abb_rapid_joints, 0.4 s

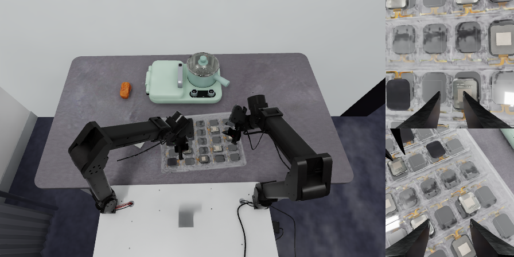R joints 8 78 52 -41 -32 -53, 283 -178 126, 25 57 -79, 92 -40 0, 43. L joints -47 101 62 -26 8 37, 247 -7 54, 14 -40 -90, -99 -8 -12, 24. Camera -145 -11 916, 48 -3 -88, -3 -100 2
T_ROB_R: MoveAbsJ [7.8,78.0,52.4,-41.2,-31.9,-53.2], vmax, fine, tool0;
T_ROB_R: g_MoveTo 43.2;
T_ROB_L: MoveAbsJ [-47.4,100.8,61.7,-25.9,7.7,37.4], vmax, fine, tool0;
T_ROB_L: g_MoveTo 24.3;

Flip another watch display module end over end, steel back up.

T_ROB_L: MoveAbsJ [-39.4,104.6,67.8,-31.5,13.1,43.2], vmax, fine, tool0;
T_ROB_L: g_MoveTo 24.0;
